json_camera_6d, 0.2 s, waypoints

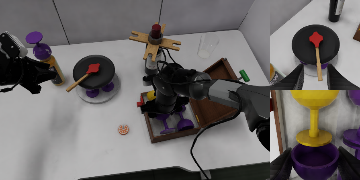R 89 77 676, 1 47 88, 97 -20 10, 56. L -247 -55 581, 57 -11 82, 67 63 -38, 29. Camera 694, 0 -51 -86
{"right": {"position": [0.089, 0.077, 0.676], "rotation": [-0.223, -0.857, 0.464, 0.975, -0.199, 0.101], "gripper": 0.056}, "left": {"position": [-0.247, -0.055, 0.581], "rotation": [0.475, -0.765, -0.435, 0.673, 0.634, -0.380], "gripper": 0.029}}

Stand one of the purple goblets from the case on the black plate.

{"right": {"position": [0.084, 0.050, 0.640], "rotation": [-0.225, -0.862, 0.454, 0.974, -0.195, 0.111], "gripper": 0.045}, "left": {"position": [-0.247, -0.055, 0.581], "rotation": [0.475, -0.765, -0.435, 0.673, 0.634, -0.380], "gripper": 0.030}}
